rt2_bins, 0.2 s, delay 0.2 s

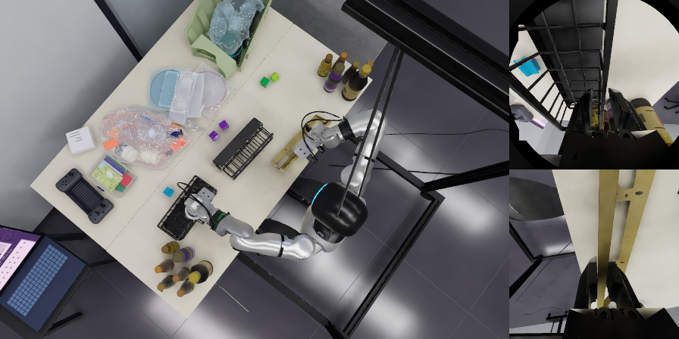R 195 -206 49, 9 0 -100, 99 -9 9, 10. L 356 278 82, 0 22 -98, -100 -6 -2, 24. Camera 157 174 1410, 10 -12 -99, -78 -62 0

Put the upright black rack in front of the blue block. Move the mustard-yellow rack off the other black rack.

0 131 128 127 129 128 128 132 128 128 128 128 128 128 179
